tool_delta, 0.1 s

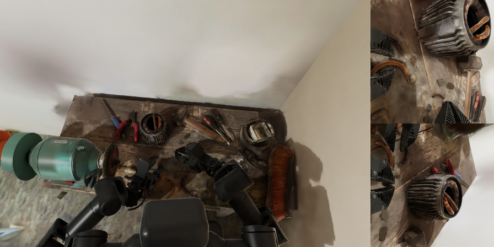R -38 1051 346, -64 59 49, 62 2 78, 6. L -139 1115 306, 27 70 67, 93 0 -38, 23. Camera 1154, 0 91 42, 100 0 0

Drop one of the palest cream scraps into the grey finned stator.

R573510534509502491494 L499502505499500500501
